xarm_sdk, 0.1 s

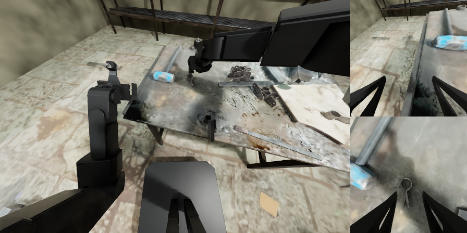R 708 -81 65, 42 15 -89, 21 -97 -6, 55. L 569 269 87, 83 8 -56, 0 -99 -15, 99. Base. Camera 218 28 420, 49 1 -87, -1 -100 -1
right.set_servo_cartesian([708.0, -81.2, 64.9, -175.9, -26.3, 10.5])
right.set_gripper_position(465)
left.set_servo_cartesian([569.2, 268.9, 87.4, -165.3, -54.9, -12.1])
left.set_gripper_position(842)
base.move(0.0, 0.0, 0.0)

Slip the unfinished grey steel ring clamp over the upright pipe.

right.set_servo_cartesian([700.6, -84.1, 58.5, -178.9, -25.2, 11.5])
right.set_gripper_position(479)
left.set_servo_cartesian([569.2, 268.7, 87.3, -165.3, -54.9, -12.0])
left.set_gripper_position(841)
base.move(-0.1, 0.0, 0.0)
